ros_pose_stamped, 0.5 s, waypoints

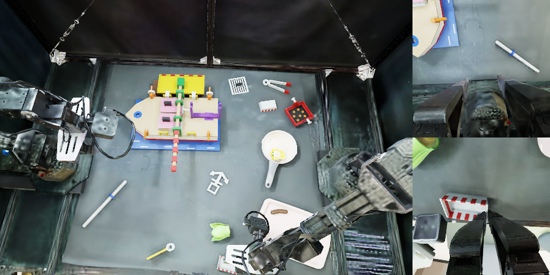R -280 -120 23, -22 26 -94, -17 -96 -22, 1. L 9 277 235, 0 -17 -99, -100 0 0, 38. Camera -208 -18 899, 35 2 -94, 6 -100 0
right_pose: {position: {x: -0.2803, y: -0.1203, z: 0.0232}, orientation: {x: -0.983, y: 0.071, z: 0.120, w: 0.123}}
right_gripper: {position: 0.0009}
left_pose: {position: {x: 0.0089, y: 0.2768, z: 0.2355}, orientation: {x: 0.704, y: -0.705, z: 0.059, w: 0.062}}
left_gripper: {position: 0.0375}

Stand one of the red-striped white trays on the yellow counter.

right_pose: {position: {x: -0.2345, y: -0.0869, z: 0.0892}, orientation: {x: -0.975, y: 0.147, z: 0.115, w: 0.122}}
right_gripper: {position: 0.0000}
left_pose: {position: {x: 0.0089, y: 0.2769, z: 0.2354}, orientation: {x: 0.704, y: -0.705, z: 0.059, w: 0.062}}
left_gripper: {position: 0.0380}
